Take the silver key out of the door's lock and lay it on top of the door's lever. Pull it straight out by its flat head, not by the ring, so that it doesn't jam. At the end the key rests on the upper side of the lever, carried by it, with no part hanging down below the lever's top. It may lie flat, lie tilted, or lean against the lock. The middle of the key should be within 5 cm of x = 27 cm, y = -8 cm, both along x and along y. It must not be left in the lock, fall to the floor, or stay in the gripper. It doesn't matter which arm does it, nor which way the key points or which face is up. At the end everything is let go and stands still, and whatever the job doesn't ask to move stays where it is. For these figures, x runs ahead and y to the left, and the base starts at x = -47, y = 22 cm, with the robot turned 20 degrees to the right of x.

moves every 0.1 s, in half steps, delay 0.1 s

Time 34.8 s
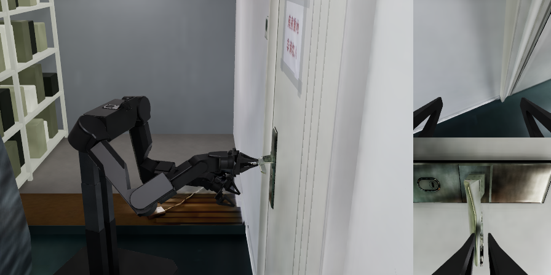C520 R551676667600500499500400501017e438699634 L538764756582553480467516407099e429740801

hold
R485500499500500500524
R468500499500500500524
R437494498499500498514
R414502493
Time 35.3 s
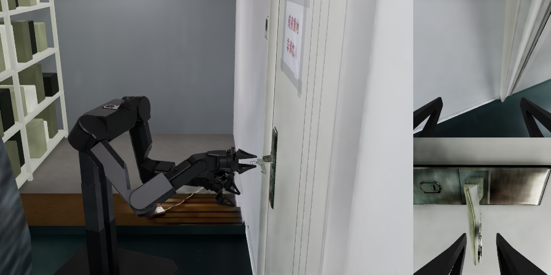C520 R550675668600501499501400501038e438700634 L538764756582553480467516407099e429740801

R413502483
R421494489
R442490494
R460492491
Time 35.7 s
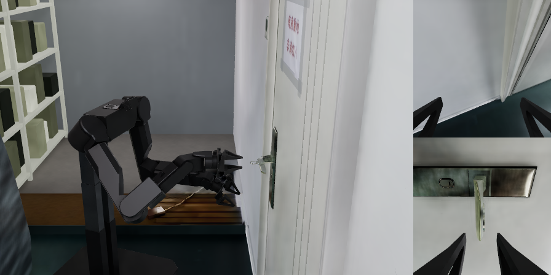C520 R535676669600501500501400501039e429705629 L538764756582553480467516407099e429740801

R479500489
R486500486
R491502486
R493502486
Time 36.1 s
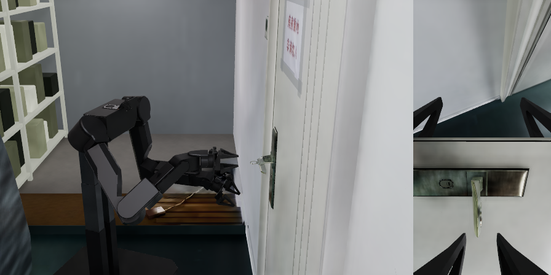C520 R532675670600500500500400501039e426706628 L538764756582553480467516407099e429740801

R493504486
R493504486
R496502489
R498502494
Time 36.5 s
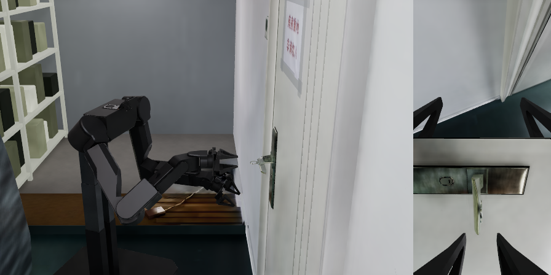C520 R531675668600500500500400501039e426706628 L538764756582553480467516407099e429740801

hold
hold
hold
hold
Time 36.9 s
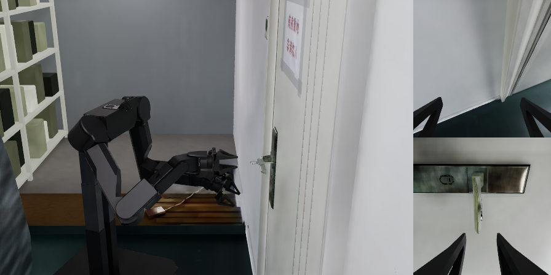C520 R531675668600500499500400501039e425706628 L538764756582553480467516407099e429740801

hold
hold
hold
hold
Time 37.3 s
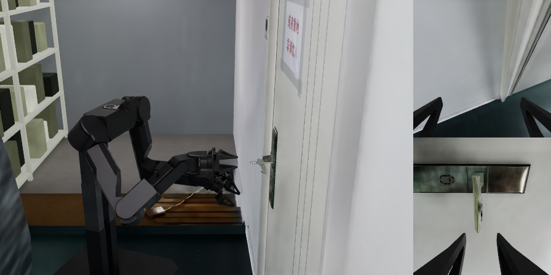C520 R531675668600500499500400501039e425706627 L538764756582553480467516407099e429740801

hold
hold
hold
hold
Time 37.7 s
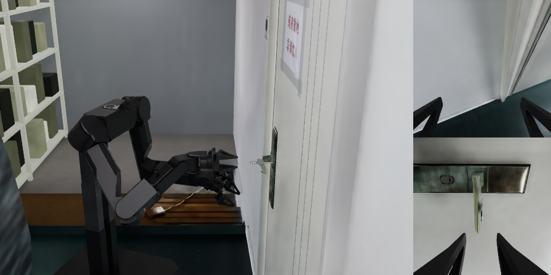C520 R531675668600500499500400501039e425706627 L538764756582553480467516407099e429740801

hold
hold
hold
hold
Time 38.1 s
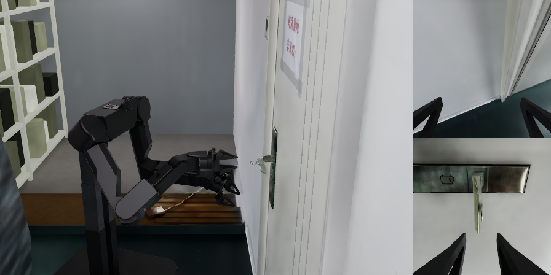C520 R531675668600500499500400501039e425706627 L538764756582553480467516407099e429740801

done
